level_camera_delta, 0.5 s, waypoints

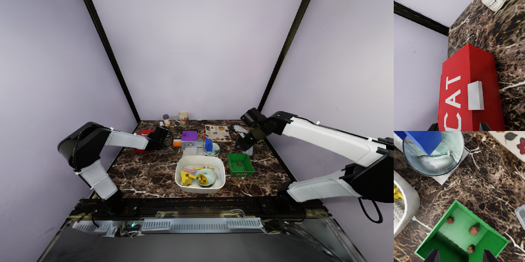R 230 457 404, -24 92 32, 79 -1 62, 40. L -318 532 553, -55 38 74, 58 81 1, 37. Camera 643, 0 65 76, 100 0 0

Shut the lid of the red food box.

done
